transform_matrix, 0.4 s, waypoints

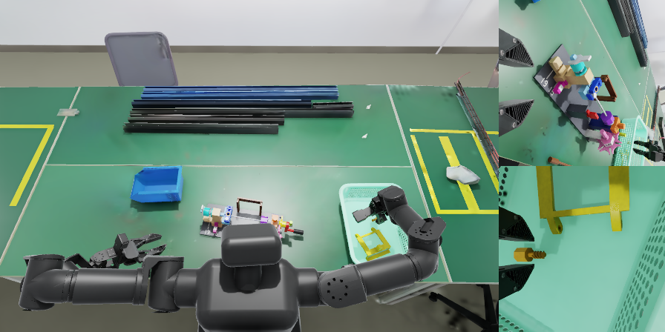R 405 -590 66, 10 -24 -97, 93 36 1, 30. L 228 358 193, 49 -72 -49, -82 -57 1, 42. Camera -161 -12 1384, 54 1 -84, 1 -100 -1
right matrix: -0.342 0.934 0.105 0.405 0.903 0.358 -0.239 -0.590 -0.260 0.013 -0.965 0.066; gripper: 0.030
left matrix: 0.281 -0.825 0.490 0.228 -0.402 -0.565 -0.720 0.358 0.871 0.006 -0.490 0.193; gripper: 0.042

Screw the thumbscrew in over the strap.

right matrix: -0.354 0.930 0.102 0.408 0.898 0.368 -0.240 -0.600 -0.261 0.006 -0.965 0.027; gripper: 0.029
left matrix: 0.281 -0.825 0.491 0.228 -0.402 -0.566 -0.720 0.358 0.871 0.006 -0.490 0.193; gripper: 0.043
